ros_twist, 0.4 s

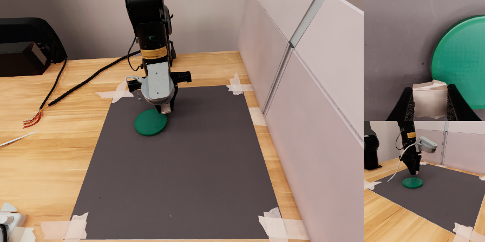R 263 40 39, 20 4 -98, 18 -98 0, 25. Camera 580 120 370, -62 -8 -78, -3 100 -8

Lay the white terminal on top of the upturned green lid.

twist: {linear: {x: 0.018, y: -0.037, z: -0.002}, angular: {x: 0.01, y: 0.00, z: -0.17}}
gripper: {position: 0.012}
